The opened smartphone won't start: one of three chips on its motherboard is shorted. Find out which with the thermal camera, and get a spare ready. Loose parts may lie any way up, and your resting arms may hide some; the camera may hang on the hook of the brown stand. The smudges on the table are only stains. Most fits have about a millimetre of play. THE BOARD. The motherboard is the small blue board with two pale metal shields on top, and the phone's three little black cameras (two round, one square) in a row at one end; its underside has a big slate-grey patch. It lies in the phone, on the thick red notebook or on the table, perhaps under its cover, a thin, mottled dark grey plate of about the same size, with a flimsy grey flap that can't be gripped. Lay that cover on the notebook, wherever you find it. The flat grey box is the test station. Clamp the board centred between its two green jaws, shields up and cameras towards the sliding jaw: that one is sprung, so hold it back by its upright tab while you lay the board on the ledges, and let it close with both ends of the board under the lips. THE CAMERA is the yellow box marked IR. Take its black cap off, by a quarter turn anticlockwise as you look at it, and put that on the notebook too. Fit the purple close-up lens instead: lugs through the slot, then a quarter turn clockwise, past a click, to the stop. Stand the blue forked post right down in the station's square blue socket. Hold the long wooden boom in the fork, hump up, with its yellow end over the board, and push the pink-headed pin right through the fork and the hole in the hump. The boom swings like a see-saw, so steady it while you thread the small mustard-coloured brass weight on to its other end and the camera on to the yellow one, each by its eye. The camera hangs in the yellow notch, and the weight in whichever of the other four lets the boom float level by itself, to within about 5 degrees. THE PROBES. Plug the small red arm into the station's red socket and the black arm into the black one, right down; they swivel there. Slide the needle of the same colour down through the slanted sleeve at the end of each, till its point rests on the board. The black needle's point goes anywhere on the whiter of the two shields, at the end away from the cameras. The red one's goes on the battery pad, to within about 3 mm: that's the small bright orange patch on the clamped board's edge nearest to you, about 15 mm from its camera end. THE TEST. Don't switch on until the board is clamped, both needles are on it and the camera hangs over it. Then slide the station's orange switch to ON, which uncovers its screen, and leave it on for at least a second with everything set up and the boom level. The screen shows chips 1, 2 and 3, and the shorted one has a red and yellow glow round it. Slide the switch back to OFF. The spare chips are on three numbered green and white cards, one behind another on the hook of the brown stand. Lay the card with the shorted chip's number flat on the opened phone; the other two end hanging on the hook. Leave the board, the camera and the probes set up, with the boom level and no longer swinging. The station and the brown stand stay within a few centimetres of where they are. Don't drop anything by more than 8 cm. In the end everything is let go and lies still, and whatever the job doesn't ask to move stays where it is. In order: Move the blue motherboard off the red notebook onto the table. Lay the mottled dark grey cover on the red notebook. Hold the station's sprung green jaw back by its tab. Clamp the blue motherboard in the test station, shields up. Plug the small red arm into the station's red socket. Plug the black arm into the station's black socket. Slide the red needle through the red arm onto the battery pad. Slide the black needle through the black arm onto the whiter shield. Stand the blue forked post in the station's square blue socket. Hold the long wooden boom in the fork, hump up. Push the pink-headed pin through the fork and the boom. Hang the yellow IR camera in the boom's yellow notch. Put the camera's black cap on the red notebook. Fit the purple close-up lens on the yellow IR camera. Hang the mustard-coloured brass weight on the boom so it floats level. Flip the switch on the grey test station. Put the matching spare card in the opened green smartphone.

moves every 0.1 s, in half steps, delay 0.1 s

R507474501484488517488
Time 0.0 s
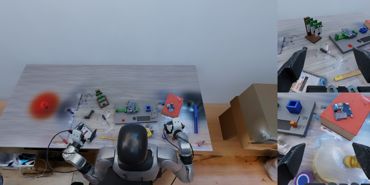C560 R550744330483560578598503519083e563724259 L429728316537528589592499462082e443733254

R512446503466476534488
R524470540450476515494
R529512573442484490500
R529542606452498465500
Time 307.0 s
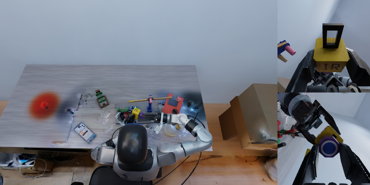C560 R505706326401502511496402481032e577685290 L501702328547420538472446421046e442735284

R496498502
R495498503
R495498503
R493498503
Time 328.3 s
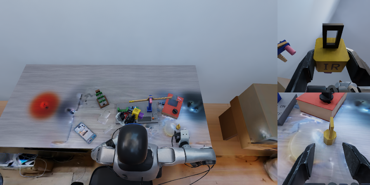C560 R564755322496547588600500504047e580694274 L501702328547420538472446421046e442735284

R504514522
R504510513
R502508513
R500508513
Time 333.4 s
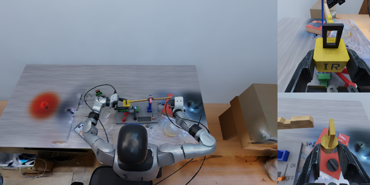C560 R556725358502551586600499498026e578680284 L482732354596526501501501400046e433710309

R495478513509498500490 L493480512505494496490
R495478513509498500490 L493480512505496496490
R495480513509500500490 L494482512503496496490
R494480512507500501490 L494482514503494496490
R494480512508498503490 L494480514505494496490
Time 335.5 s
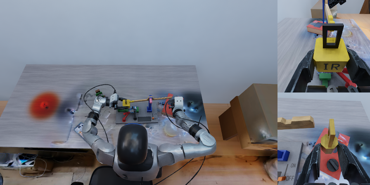C560 R555725358502551586600499499026e578680284 L482731355596526502501502400046e433709309

R495478513507498501490 L497484508
R494478512507498501490 L495484509503496496490
R494480512507498501490 L495484509503496496490
R496478511509500500490 L497484508
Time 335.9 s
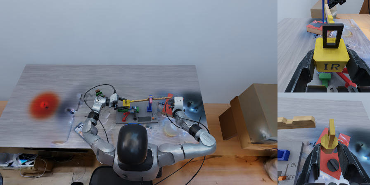C560 R555725358501552586600499499026e578680284 L482731355596526501501502400046e433709309

R497478512509500500490 L496484511503496496490
R497478512510500502490 L495484509
R497480512508500503490 L495484509
R496480511507500501490 L495486509
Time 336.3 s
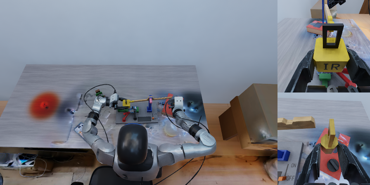C560 R555724359501551586600499499026e578680284 L482731355596527502501502400046e433709309

R496480511507500501490 L495486509
R496480511509498500490 L495486509
R497478512509498500490 L495486509
R497480512509500500490 L495486509
R497480512507500501490 L497486508
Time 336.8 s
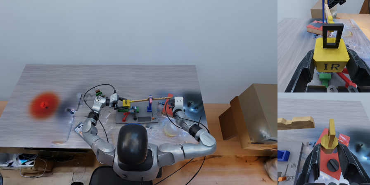C560 R555725359502551586600499499026e578680284 L482731355596527502501502400046e433709309

R497480512507500501490 L497486508
R492476515509496500490 L502484508502494495490
R489470519510494497490 L507484505503490492490
R488468521512492497490 L510484502503488492490
R486468522512492497490 L510484502503490492490
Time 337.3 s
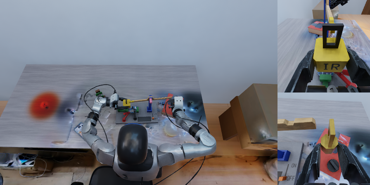C560 R554724359500551586600498501026e578680284 L483731355597525506506502400046e432709308

R490470520512494497490 L508482503503492492490
R490470520513494498490 L504484505503494492490
R493470521513494498490 L500486504502496495490
R491468522513494498490 L497486508503496496490
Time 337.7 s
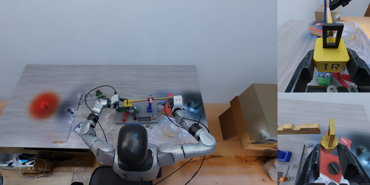C560 R553723360498549587600497504026e578680284 L485731354597523508508502400046e431710306

R492470520510496497490 L496488506
R494474516510496497490 L496488506
R495478513509498500490 L496488506
R495478513509498500490 L496488506
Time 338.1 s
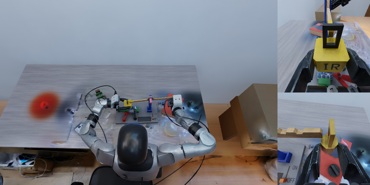C560 R553722361497549587600496505026e578680285 L485730354597523509508503400046e430710306

R497478512509498500490 L496488506
R497478512509498500490 L496488506
R497478512509500500490 L496488506
R498478514509500500490 L496488506
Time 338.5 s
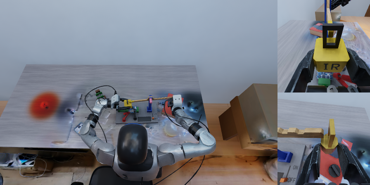C560 R553722361497549587600497506026e578680285 L485730354597523509508503400046e430710306

R498478514509500500490 L496488506
R497478512509500500490 L496488506
R497478512509500500490 L496488506
R497478512509498500490 L498490505
R495478513509498500490 L497494504
R495478513509498500490 L499496503
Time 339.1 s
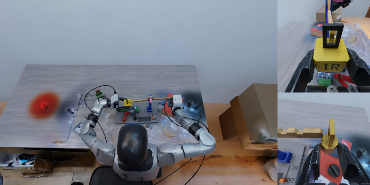C560 R553722361497549587600496505026e578680285 L485729355597522510509503400046e430710306

R497478512509500500490 L499496503
R497478512509500500490
R497478512509500500490
R495478513509498500490
R495478513509498500490
R495478513509498500490
R497478512509500500490
R497478512509500500490
R496480511509498500490
R496482511507498501490
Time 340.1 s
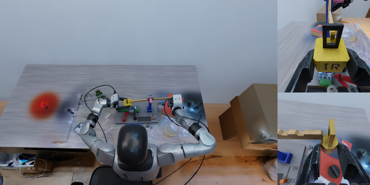C560 R553721361497548588600496505026e578680285 L485729355597522510510503401046e430710306

R498482510506500499490
R500484509
R497486508 L501504497
R497486508 L500508496498502501490
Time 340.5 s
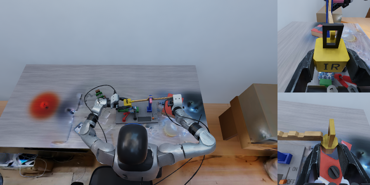C560 R553721361497548588600496505026e578680285 L485729355597522510510503401046e430710306

R495486509505498502490 L501510493
R495486509505498502490 L503514492497502504490
R497486508505500502490 L505516491
R497486508507500501490 L503514492
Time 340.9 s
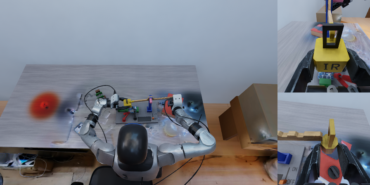C560 R553721361497548588600496505026e578680285 L485729355597522510509503400046e430710306

R497486508507500501490 L501514493
R495486507 L502512495
R495486507 L502510495
R496488506 L502510495
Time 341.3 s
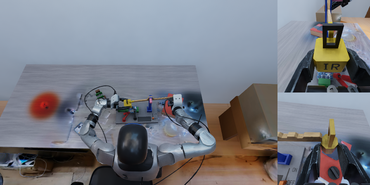C560 R553721362498547588600496505026e578680285 L485730354597522510509503400046e430710306

R496488506 L502510495
R495488507 L500510496
R495488507 L500510496
R496488506 L500510496
R496488506 L500510496
R496486506 L500510496
R496486506 L500510496
R496488506 L500510496
R496488506 L500510496
R497486508 L501510497
R497486508 L501510497
R496488506 L501510497
R495488507 L503508496
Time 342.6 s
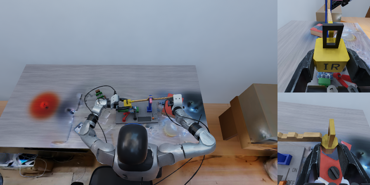C560 R553721362497547588600496505026e578680285 L485730354597523510509503400046e430710306

R495488507 L503508496
R496488506 L503508496
R495488507 L502508495
R495488507 L503508496
R496488506 L503506496
R496486506 L503506496
R496486506 L503506496
R496488506 L502508495
R496486506 L502510495
R496486506 L502508495
R496488506 L503508496
R496486506 L503506496
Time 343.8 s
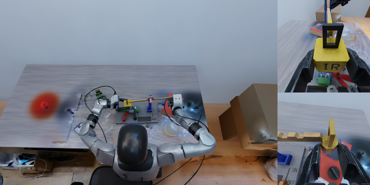C560 R553720362497546589600496505026e578680285 L485731354597523510509502400046e430710306

R496486506 L503506496
R496488506 L503508496
R496486506 L503508496
R496486506 L501508497
R496486506 L501506497
R496486506 L501508497
R497486508 L503506496
R499488507 L503506496
R498488505 L503506496
R495488504 L503506496
R495488504 L503508496
R498488505 L501508497
R498488505 L501506497
R498488505 L501506497
R498488505 L503506496
R498488505 L503508496
R498490505 L503506496
R498492505 L503506496
R498492505 L503506496
R497492504 L503506496
R497492504 L503506496
R497492504 L503506496
R498498501500498500490 L503506496
R499504498497500499490 L503506496
R502508495495500498490 L501504497
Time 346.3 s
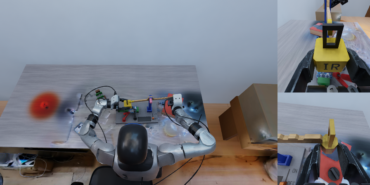C560 R553720362497546589600496505026e578680285 L485731354597523509509502400046e430710306

R500506496
hold
hold
hold
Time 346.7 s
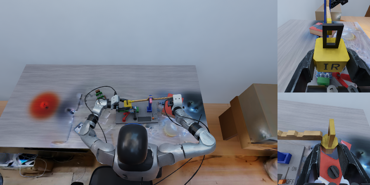C560 R553721361498548588600495505026e578680285 L485731354597524509509502400046e430710306

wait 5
R500500500
R501502497
hold
hold
hold
hold
L503500501
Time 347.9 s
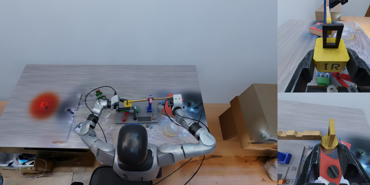C560 R553721361498548588600495505026e578680285 L485731354597524509509502400046e430710306

L504500500
R498500501 L506502499
R497500499 L506500499
R496500500 L511500499
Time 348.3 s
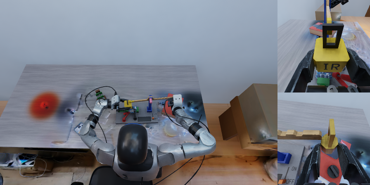C560 R553721361498548588600495505026e578680285 L485732354597523509509502400046e430710306

R491500500 L511500499
R489500501 L512500501
R485500501 L512498501499500498490
R485498501 L513496500
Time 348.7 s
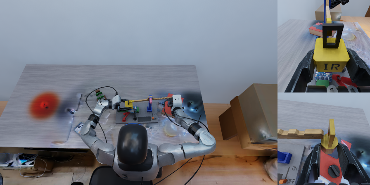C560 R552721361498548588600495505026e578680285 L487732354597523509509502400046e431711306

R485498501 L512494501
R485498501 L513494500
R485498501 L513494500
R485498501 L512496501
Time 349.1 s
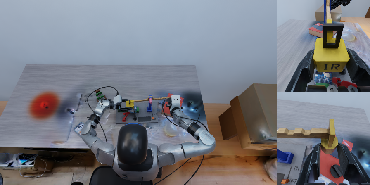C560 R551722361498548588600495504026e578681286 L489732354597523509509501400046e431711307

R483496502 L509496500
R481496502 L507496501
R485496501 L505496502
R485498501 L505496502
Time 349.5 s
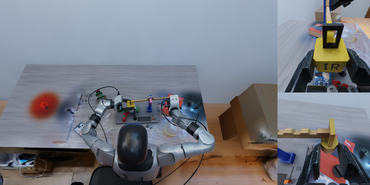C560 R549722361498548588600495504026e578681286 L490732354597523509509501400046e431711307

R485496501 L507496501
R483496502 L505496502
R486496503 L505494502
R485498501 L507494501
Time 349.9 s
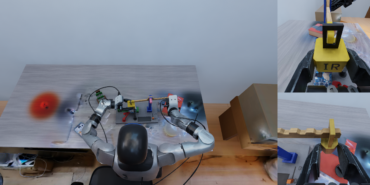C560 R547722360498548587600495504026e577682287 L490732354597523509509501400046e432711307

R485498501 L507496501
R483496502 L508496498
R484496503 L506496499
R485496501e501516506 L504494500
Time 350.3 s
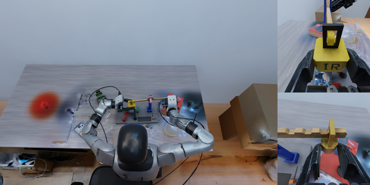C560 R545722360499548587600495504026e577683288 L491732354597523509509501400046e432711307

R483496502 L503496501
R483494502 L503496501
R485488505 L503496501
R485494501 L503496501
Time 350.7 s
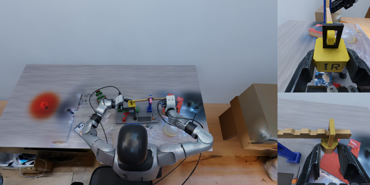C560 R544722360498549587600496504026e577685289 L491732354597523509509501400046e432711307

R483494502 L503496501
R481494502
R486494503
R485496501
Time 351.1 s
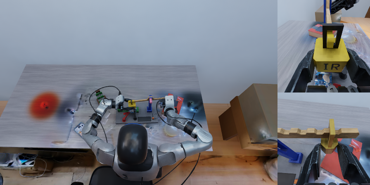C560 R542722360499549587600496504026e577686290 L492731354597523509509502400046e432711307

R485496501
R480496501
R485496501
R489496501
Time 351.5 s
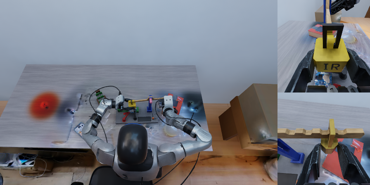C560 R540722360499549587600496504026e577686291 L492731354597523509509502400046e432711307

R492496502
R492496502
R494496501
R494496501
R494496501
R494496501
R494496501
R494496501
R496496502
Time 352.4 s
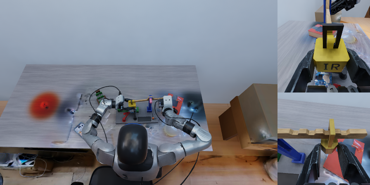C560 R539722360498549587600496504026e577687291 L492731354597523509509502400046e432711307

R496498502
hold
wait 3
R498502501 L497500499
R498506501501500502490 L496502500502500504490
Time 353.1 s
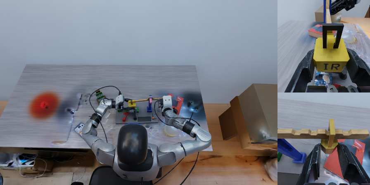C560 R539722360498548588600496505026e577687291 L492731354597523509509502400046e432711307

R496510500500500504490 L494502501501500506490
R497512499498500505490 L492504502501500506490
R500510500 L494504501
R500512500497500504490 L494504501500498504490
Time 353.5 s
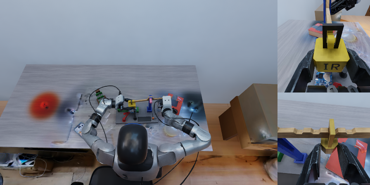C560 R538723360496548588600498506026e577688292 L491731354596525509508503400046e432710308

R497514499498500505490 L492502502
R500512500 L494502501498500505490
R502506499 L496500500
R502504499 L496502500
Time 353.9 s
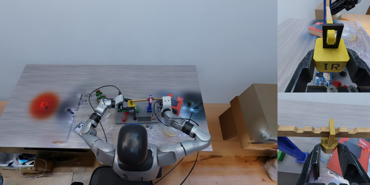C560 R537724360495548587600500506026e577689292 L491731354596527509509502400046e431710308

R502504499 L494504501
R504504500 L496502500
R502504499 L496502502
R502504499 L496502502
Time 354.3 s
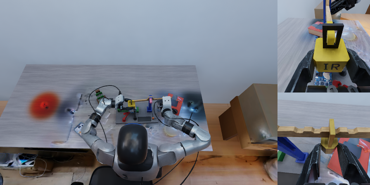C560 R537724360495548587600500506026e577689292 L490732354596528509508502400046e431710308

R502504499 L496502502
R502506499 L496502502
R502506499 L496502502
R502504499 L496502502
R504504498
R504504498
R504504500
R504504500
R504506500
R504504498
R504504498
R504506498
R504506500
R504504500
R504506498
R504506498
R504506498
R504506498
R504506498
R504500498499502498490 L500498500501500497490
R504496498500502496490 L502498499500500496490
R502492499499502494490 L502496499
R503490501499500494490 L504494500501500493490
R499488498499500494490 L506494499500500491490
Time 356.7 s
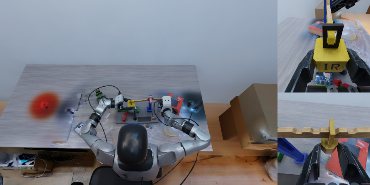C560 R538723360497548588600497505026e576688292 L490732354596527509508502400046e432710308

R499488498 L504492500500500491490
R499490498 L504492500498500492490
R499494498 L503492501499500494490
L503494501
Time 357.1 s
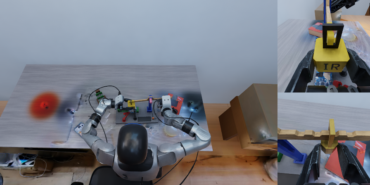C560 R538722360498548588600495505026e576688292 L490732354596525509508502400046e432711307

L503494501
L503494501
L504494500
L504492500
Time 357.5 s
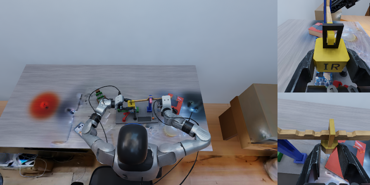C560 R538722360498548588600495505026e576687292 L490732354596525509508502400046e432711308

L504492500
L504494498
L504494498
L504492498
L504492500
L503492501
L503494501
L503494501
L503494501
L503494501
L503494501
L503494501
L502494499
L502496499
L502496499
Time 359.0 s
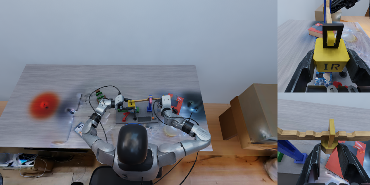C560 R537722360498548588600495505026e576687292 L491732354597524508508502400046e432711308

L501496502
L501496502
L501496502
R505500502 L503494501
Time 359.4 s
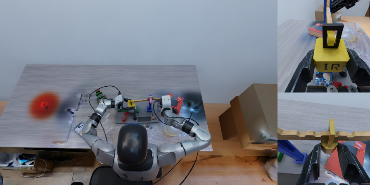C560 R537722360498548588600495505026e576687292 L491732354597524509509502400046e432711308

R510500502 L504494500
R507500501 L504494500
R504502500 L504494500
R503504501 L504496500
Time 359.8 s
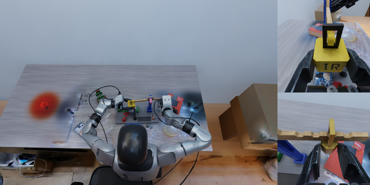C560 R538721360498548588600495505026e577687292 L491732354597524509508502400046e432711308

R503504501 L504494500
R503504501 L504496500
L503496501
L502496499
L502496499
L502494499
L502496499
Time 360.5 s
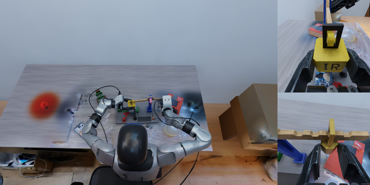C560 R538721360498548588600495505026e577687291 L491732354597524509508502400046e432711308

L502496499
L501496502
L501496502
L501496502
L503496501
L503496501
L502496499
L502496499
L502496499
L502496499
L502496499
L500496500
hold
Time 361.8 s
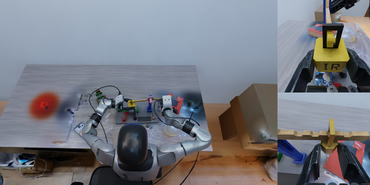C560 R538722360498548588600495505026e577687292 L491731354597523508508502400046e432711308

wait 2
R497504499
R497508499499500503490 L498500501499500503490
R497510499 L497502499500500504490
R498512501500500504490 L497504499501500506490
R498508501
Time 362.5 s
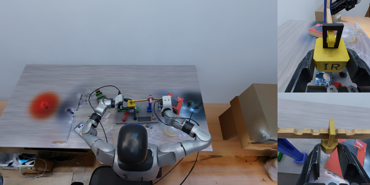C560 R538723360497548587600497505026e577688292 L491731354597524509509502400046e432710308

R500508500 L499504498501500506490
R498508501500500504490 L499506498499500507490
R498508501 L499506498499500507490
R500504500 L501508497
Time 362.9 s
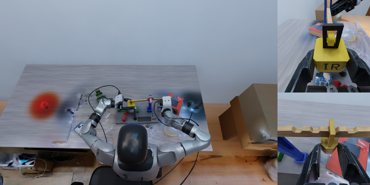C560 R538724360496548587600500505026e577689292 L490731354596526509509501400046e431710307

L501506497
L501506497
L499506498
L499506498
